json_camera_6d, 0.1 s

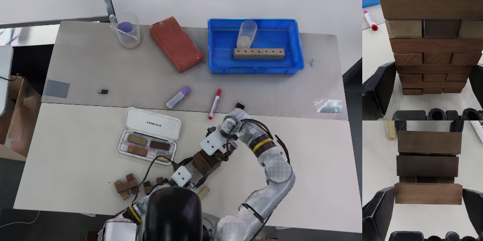R 114 94 1004, -24 55 80, -65 -70 30, 68. L 66 161 1061, 76 -49 42, 63 71 -30, 70. Camera 1086, 0 -37 -93
{"right": {"position": [0.114, 0.094, 1.004], "rotation": [-0.727, 0.447, -0.522, -0.645, -0.704, 0.296], "gripper": 0.068}, "left": {"position": [0.066, 0.161, 1.061], "rotation": [0.153, -0.496, -0.854, 0.631, 0.715, -0.302], "gripper": 0.070}}

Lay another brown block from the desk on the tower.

{"right": {"position": [0.111, 0.101, 1.012], "rotation": [-0.733, 0.443, -0.516, -0.640, -0.707, 0.301], "gripper": 0.056}, "left": {"position": [0.066, 0.161, 1.061], "rotation": [0.152, -0.497, -0.854, 0.631, 0.714, -0.303], "gripper": 0.057}}
